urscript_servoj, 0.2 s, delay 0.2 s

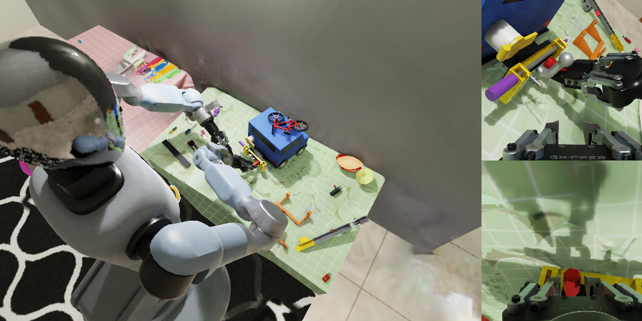R joints -14 82 -58 81 -90 2 -84, 529 13 44, 68 -23 -70, 16 97 -16, 27. L joints 1 -49 62 -53 -66 14 65, 490 114 67, -8 -84 -53, -79 -27 55, 27. Camera -15 -393 1122, 41 36 -84, 67 -75 0
servoj([-0.2386, 1.4296, -1.0041, 1.4060, -1.5633, 0.0406, -1.4702]) # right
rq_move(189) # right
servoj([0.0206, -0.8582, 1.0763, -0.9216, -1.1443, 0.2370, 1.1399]) # left
rq_move(188) # left

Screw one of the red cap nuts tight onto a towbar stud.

servoj([-0.2378, 1.4296, -1.0041, 1.4034, -1.5618, 0.0418, -1.4701]) # right
rq_move(229) # right
rq_move(189) # left
